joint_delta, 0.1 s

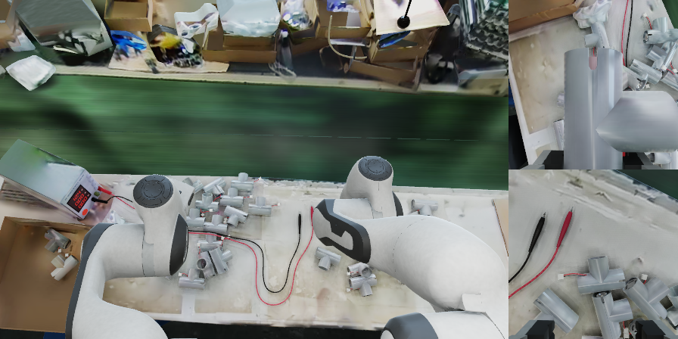R joints 3 -6 -2 -157 -3 147 26, 383 -225 158, -6 -3 -100, 38 -93 0, 51. L joints 12 -40 -16 -169 -7 131 -22, 304 233 247, 2 9 -100, 95 -32 -1, 32. Camera 57 17 1114, 44 2 -90, 3 -100 -1

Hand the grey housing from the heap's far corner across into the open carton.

R501523500507498515493501 L536504506501510500482495
